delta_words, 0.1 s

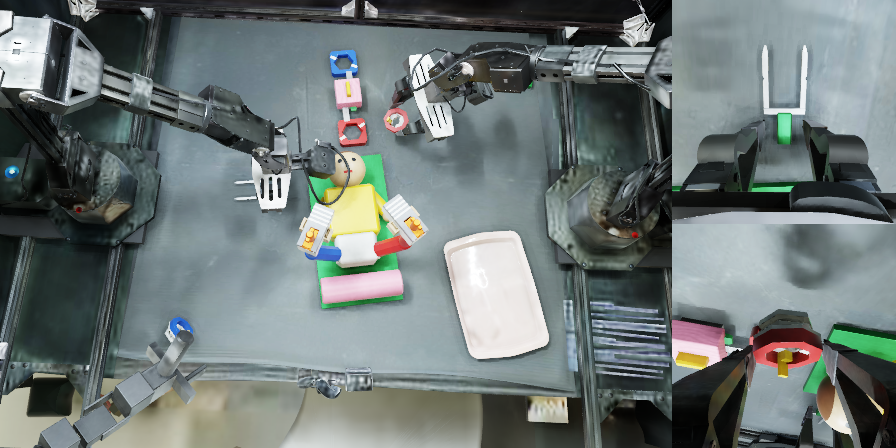R 129 841 449, -36 93 4, 26 14 -96, 44. L -111 896 329, 0 100 0, -7 0 100, 35. Camera 909, 1 96 28, 100 -1 0

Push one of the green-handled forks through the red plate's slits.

R left 38 up 8 away 3 tipnear 2 cw 9 tipleft 5 close 44 L left 3 down 3 tipleft 1 close 2
